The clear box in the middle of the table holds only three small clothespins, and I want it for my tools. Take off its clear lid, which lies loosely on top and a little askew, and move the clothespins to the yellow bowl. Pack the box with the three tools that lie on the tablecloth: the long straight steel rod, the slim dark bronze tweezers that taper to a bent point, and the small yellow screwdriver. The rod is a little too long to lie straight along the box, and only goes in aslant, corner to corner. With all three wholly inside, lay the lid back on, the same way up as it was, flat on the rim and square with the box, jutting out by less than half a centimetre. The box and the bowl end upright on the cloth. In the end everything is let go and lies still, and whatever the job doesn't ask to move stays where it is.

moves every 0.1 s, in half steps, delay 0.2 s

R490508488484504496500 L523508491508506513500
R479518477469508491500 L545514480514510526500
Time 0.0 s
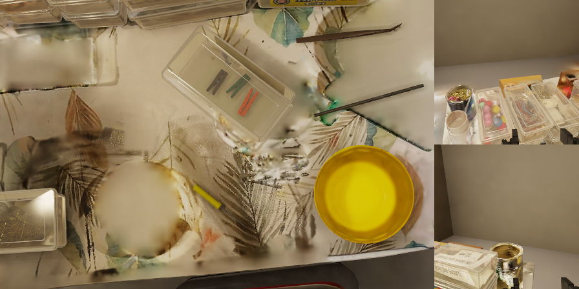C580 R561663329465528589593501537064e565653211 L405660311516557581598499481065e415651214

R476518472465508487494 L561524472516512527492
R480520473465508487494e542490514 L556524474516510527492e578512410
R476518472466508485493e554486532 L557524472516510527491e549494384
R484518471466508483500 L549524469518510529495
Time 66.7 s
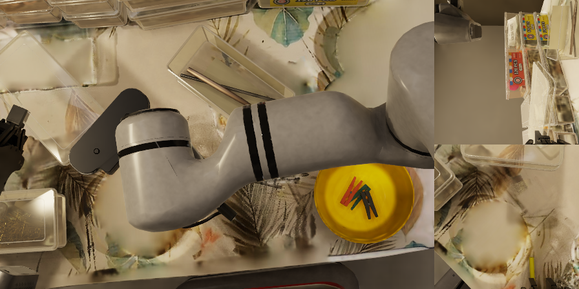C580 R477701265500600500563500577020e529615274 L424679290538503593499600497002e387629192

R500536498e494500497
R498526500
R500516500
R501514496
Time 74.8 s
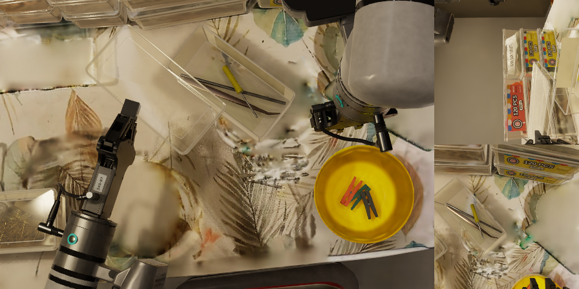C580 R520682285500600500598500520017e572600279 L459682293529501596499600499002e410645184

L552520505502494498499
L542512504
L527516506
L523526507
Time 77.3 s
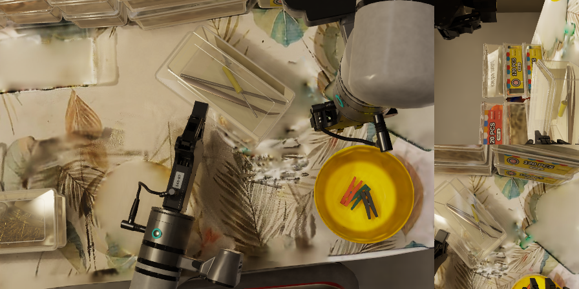C580 R520681285500600500598500520017e572600279 L476697295524500597499600500002e430654198

L504502503
hold
L502500500500500498514
L502500500500500500512
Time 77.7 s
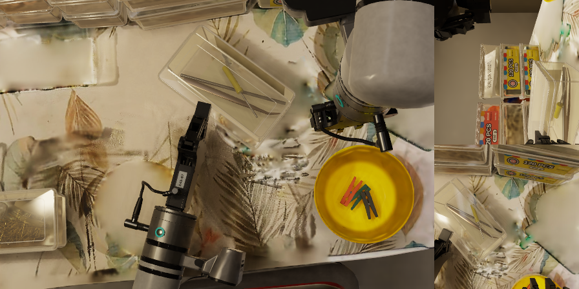C580 R520681285500600500598500520017e572600279 L477699296524500597500600500002e430655203

L502500500500500500509
hold
hold
hold
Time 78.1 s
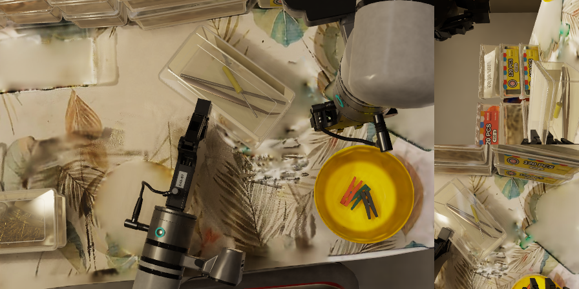C580 R520681285500600500598500520017e572600279 L477699296524500597500600500012e430655204

hold
L497500495
L493500491
L490500488
L490500488
L490500488
L491500491e501498480
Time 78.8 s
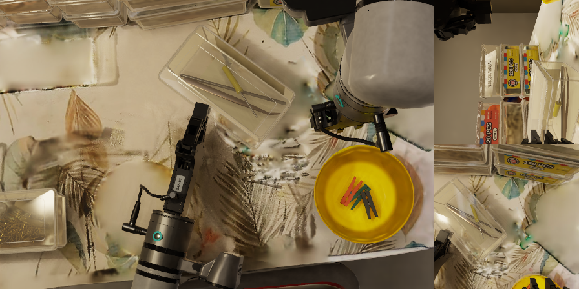C580 R520681285500600500598500520017e572600279 L476699294525500597500600500012e429655203

L495498495e505500482
L499502496
hold
hold
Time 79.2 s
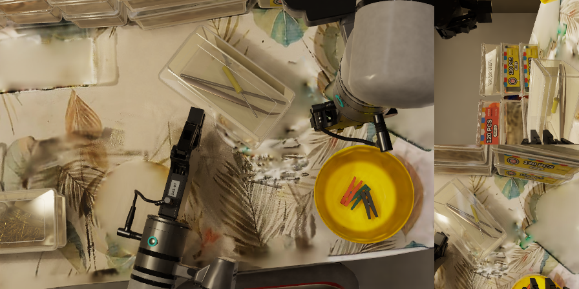C580 R520681285500600500598500520017e572600279 L475699293525500597500600500012e429655200

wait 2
L496490501
L493482505
L497490510
L503500510
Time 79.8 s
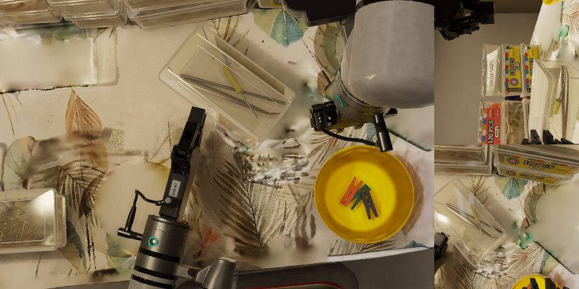C580 R520681285500600500598500520017e572600279 L475697293525500597500600500012e428654200

L510500514
L510500514
L507500509
L507500509
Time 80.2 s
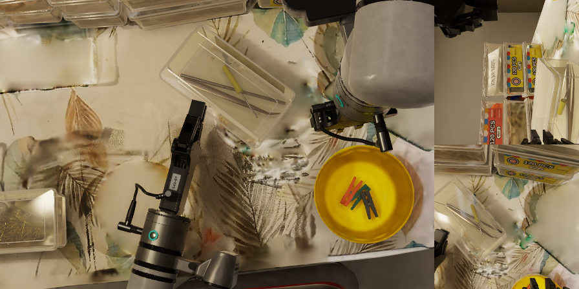C580 R520681285500600500598500520017e572600279 L475697295524500597500600500012e428654200

L508502511
L508500511
L505500507
hold
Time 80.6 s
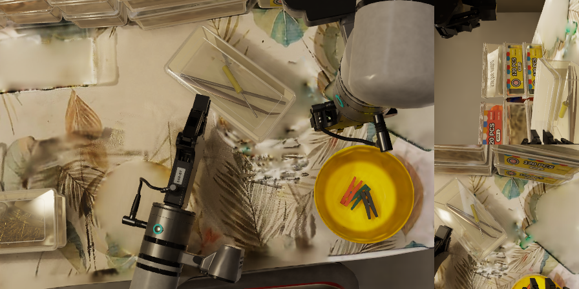C580 R520681285500600500598500520017e572600279 L477697297524500597500600500012e429655201

hold
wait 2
L493496479
L488492460
L476476458500500500510
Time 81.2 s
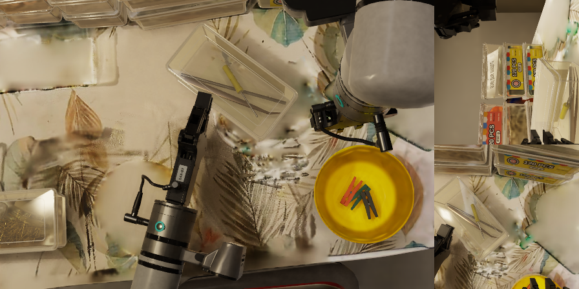C580 R520681285500600500598500520017e572600279 L477697297524500597500600500012e429655201

L468458467500500500510
L466454473500500502514
L467458475498500502509e460474442
L480478485498500500505e482484459
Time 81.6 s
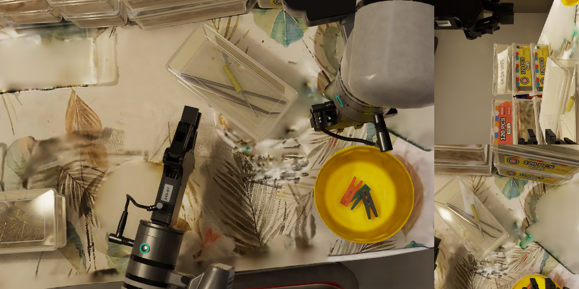C580 R520681285500600500598500520017e572600279 L473690290525499597501600501022e422652194

L491498491
L499504496
hold
hold
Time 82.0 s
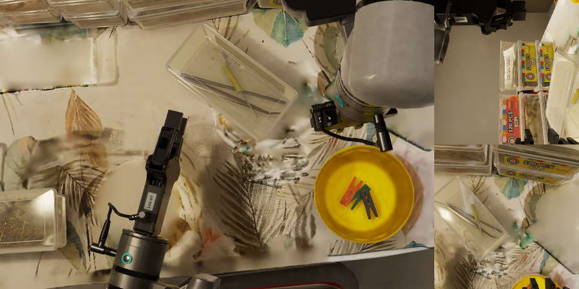C580 R520681285500600500598500520017e572600279 L470685288524499597501600500029e418650187

hold
hold
hold
hold
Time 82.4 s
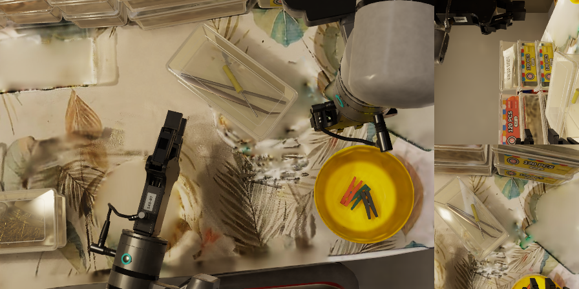C580 R520681285500600500598500520017e572600279 L470686288524499597501600500029e418649187

hold
hold
hold
hold
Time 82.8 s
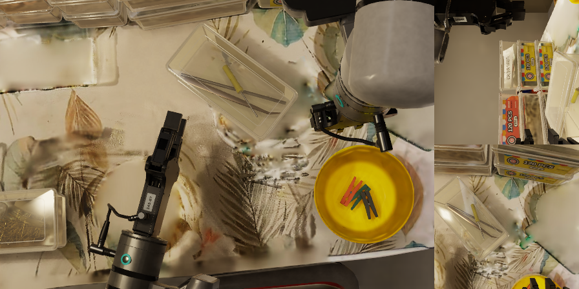C580 R520681285500600500598500520017e572600279 L470686288524500597500600500029e418649187

hold
hold
hold
hold
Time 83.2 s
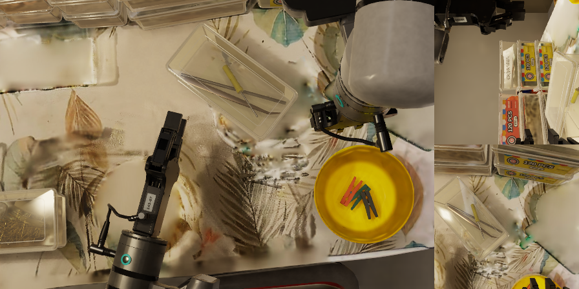C580 R520681285500600500598500520017e572600279 L470686288525500597500600500029e417649187

done
